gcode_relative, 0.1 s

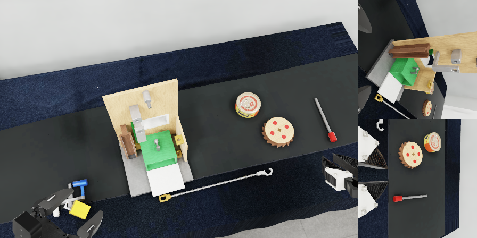R 384 -448 82, 69 1 -73, 0 -100 -1, 26. L 410 187 134, 61 -67 -42, -74 -68 0, 84. Camera 151 24 1007, 43 -10 -90, -22 -97 0

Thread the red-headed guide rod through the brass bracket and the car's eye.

T1 G91 G1 X9.5 Y-20.9 Z-6.0 A-0.3 B0.6 C-0.3 S27.2
